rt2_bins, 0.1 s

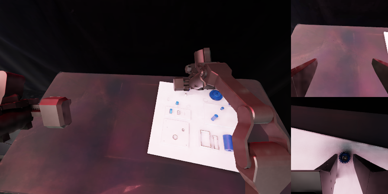R 593 -213 38, 46 3 -89, 6 -100 0, 24. L 348 246 273, 75 -2 -66, -1 -100 1, 86. Camera 185 -16 545, 56 4 -83, 3 -100 -3

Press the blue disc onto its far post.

0 125 120 134 128 129 128 101 128 128 128 128 128 128 0
